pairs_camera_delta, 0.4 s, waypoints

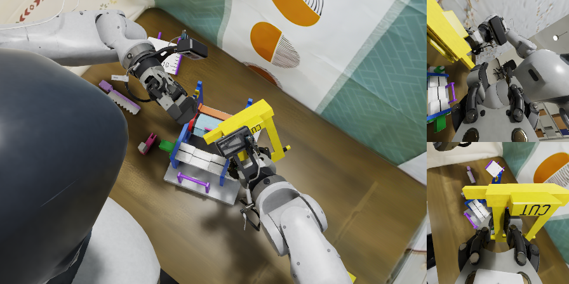R 53 8 921, -37 -57 74, 87 -50 5, 21. L -62 -56 843, 58 73 -35, -46 -6 -89, 35. Camera 1105, 0 -33 -94

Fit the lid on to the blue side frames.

R: position x=-38 y=+5 z=-27 rotation rx=+11.3 ry=-2.3 rz=-13.7 grip=-21 | L: position x=+0 y=+6 z=-1 rotation rx=-1.2 ry=+0.7 rz=-0.1 grip=-1
